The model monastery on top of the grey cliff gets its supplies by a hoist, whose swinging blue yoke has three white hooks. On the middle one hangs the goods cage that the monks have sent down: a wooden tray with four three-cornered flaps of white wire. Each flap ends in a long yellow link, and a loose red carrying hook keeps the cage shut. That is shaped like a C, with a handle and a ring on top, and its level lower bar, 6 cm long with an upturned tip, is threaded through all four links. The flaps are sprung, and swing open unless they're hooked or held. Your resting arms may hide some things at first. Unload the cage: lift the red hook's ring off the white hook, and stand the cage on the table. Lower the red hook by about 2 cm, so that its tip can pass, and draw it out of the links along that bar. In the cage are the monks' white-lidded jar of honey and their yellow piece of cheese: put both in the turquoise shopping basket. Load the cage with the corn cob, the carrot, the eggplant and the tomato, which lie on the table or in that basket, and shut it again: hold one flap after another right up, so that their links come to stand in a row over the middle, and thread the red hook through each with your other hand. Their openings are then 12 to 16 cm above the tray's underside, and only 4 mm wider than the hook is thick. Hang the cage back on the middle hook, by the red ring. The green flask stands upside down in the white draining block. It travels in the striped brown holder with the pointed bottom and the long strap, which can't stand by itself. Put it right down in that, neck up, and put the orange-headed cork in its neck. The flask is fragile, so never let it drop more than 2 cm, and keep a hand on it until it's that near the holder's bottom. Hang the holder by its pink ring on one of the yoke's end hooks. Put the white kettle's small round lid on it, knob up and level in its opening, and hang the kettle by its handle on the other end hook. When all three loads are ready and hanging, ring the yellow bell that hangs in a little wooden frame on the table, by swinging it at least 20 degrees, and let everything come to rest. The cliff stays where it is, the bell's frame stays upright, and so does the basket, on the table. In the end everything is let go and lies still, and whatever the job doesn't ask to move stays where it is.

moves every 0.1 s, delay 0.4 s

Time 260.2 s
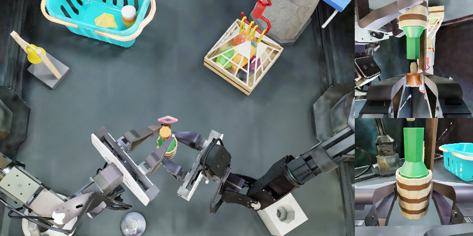C574 R492680289413505550450493414040 L496654289572527564567499426018

L501514500
L501514500
L501514500
L501515500
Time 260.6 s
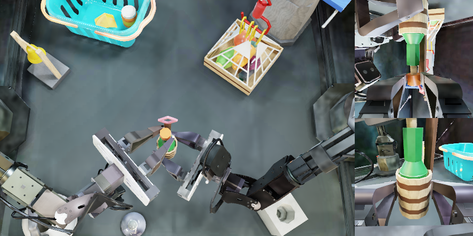C574 R492680289413505549450494413040 L496657289572527564567499426018

L500510501
L500503501500499500490
L500504500
L500504501
